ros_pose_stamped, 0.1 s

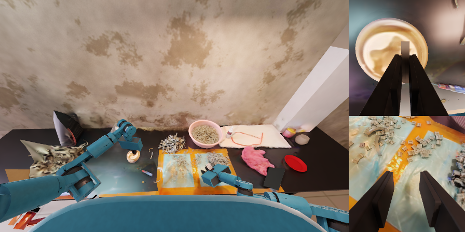R 408 -196 83, 55 33 -76, 52 -85 1, 29. L 546 295 79, 1 -1 -100, -16 -99 1, 7. Base. Camera 58 2 857, 76 0 -65, 0 -100 0
right_pose: {position: {x: 0.4081, y: -0.1960, z: 0.0827}, orientation: {x: -0.903, y: -0.257, z: -0.331, w: 0.089}}
right_gripper: {position: 0.0288}
left_pose: {position: {x: 0.5455, y: 0.2951, z: 0.0792}, orientation: {x: 0.997, y: -0.081, z: 0.004, w: 0.005}}
left_gripper: {position: 0.0066}
base: {forward: 0.0000, left: 0.0000, turn_left: 0.000}

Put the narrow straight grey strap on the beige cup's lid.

right_pose: {position: {x: 0.4081, y: -0.1958, z: 0.0827}, orientation: {x: -0.903, y: -0.257, z: -0.331, w: 0.090}}
right_gripper: {position: 0.0290}
left_pose: {position: {x: 0.5445, y: 0.2972, z: 0.0719}, orientation: {x: 0.997, y: -0.077, z: 0.003, w: 0.006}}
left_gripper: {position: 0.0046}
base: {forward: 0.0000, left: 0.0000, turn_left: 0.001}
